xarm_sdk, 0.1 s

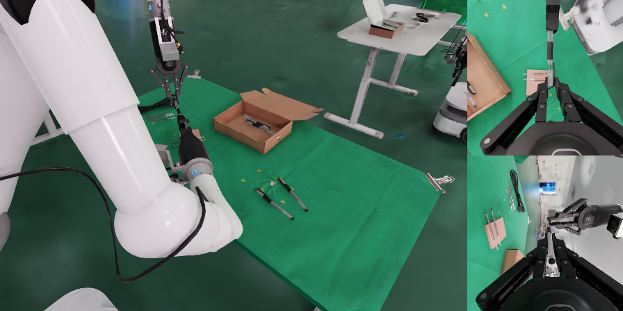R 331 8 173, 50 87 -1, 1 0 100, 8. L 383 98 181, -18 -30 -94, -87 50 1, 13. Camera -136 -627 663, 58 52 -63, 67 -74 0
right.set_servo_cartesian([331.0, 8.5, 173.1, 90.4, -0.3, 149.9])
right.set_gripper_position(68)
left.set_servo_cartesian([383.1, 98.4, 181.2, 179.6, -20.1, -119.6])
left.set_gripper_position(114)

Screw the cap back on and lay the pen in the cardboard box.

right.set_servo_cartesian([334.6, 18.4, 172.0, 90.3, -0.5, 150.1])
right.set_gripper_position(0)
left.set_gripper_position(0)
